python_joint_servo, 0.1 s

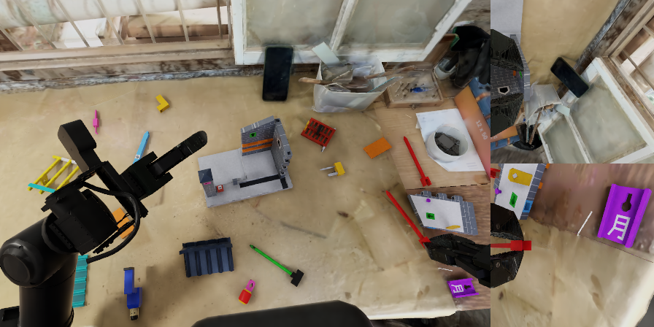R joints -76 -134 96 -139 111 -34 -24, 224 -425 49, 43 29 -85, -40 91 10, 13. L joints -9 33 4 -140 132 35 66, 436 89 234, 70 -59 -41, -7 -62 78, 30. Camera 164 16 718, 40 -3 -91, -7 -100 0
right.servo_j([-1.327, -2.336, 1.683, -2.420, 1.941, -0.593, -0.418])
right.gripper.move(0.013)
left.servo_j([-0.158, 0.569, 0.070, -2.448, 2.302, 0.603, 1.146])
left.gripper.move(0.030)

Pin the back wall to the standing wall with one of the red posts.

right.servo_j([-1.343, -2.276, 1.654, -2.386, 1.617, -0.612, -0.273])
right.gripper.move(0.000)
